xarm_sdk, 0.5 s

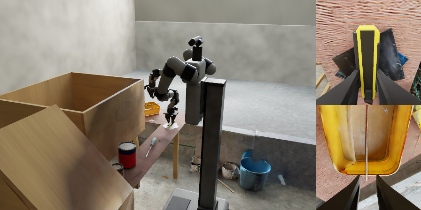R 465 -399 147, 1 0 -100, 77 -64 0, 25. L 218 -185 26, 1 1 -100, -100 3 -1, 25. Camera -453 1739 919, 35 -87 -34, -93 -38 0
right.set_servo_cartesian([465.1, -398.7, 146.9, 179.7, -0.2, 50.4])
right.set_gripper_position(233)
left.set_servo_cartesian([218.2, -184.6, 26.2, -179.7, 0.6, -91.7])
left.set_gripper_position(237)

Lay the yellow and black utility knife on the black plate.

right.set_servo_cartesian([465.4, -398.8, 146.8, 179.7, -0.2, 50.4])
right.set_gripper_position(249)
left.set_servo_cartesian([213.8, -186.9, 19.5, -180.1, 0.4, -91.7])
left.set_gripper_position(132)
